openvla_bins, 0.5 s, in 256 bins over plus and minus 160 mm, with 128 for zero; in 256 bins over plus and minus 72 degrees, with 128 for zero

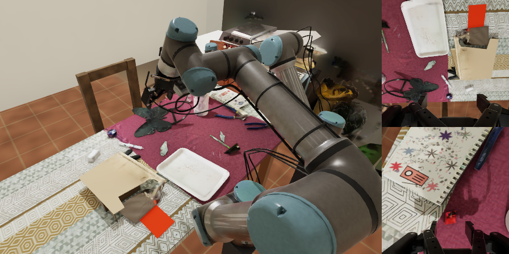R 121 -244 1595, 0 77 63, -29 60 -74, 54. L -114 -86 827, -31 50 81, -72 42 -55, 88. Camera 875, 0 -78 -63

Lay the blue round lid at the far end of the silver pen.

128 128 128 128 128 128 157 61 87 207 120 129 118 255
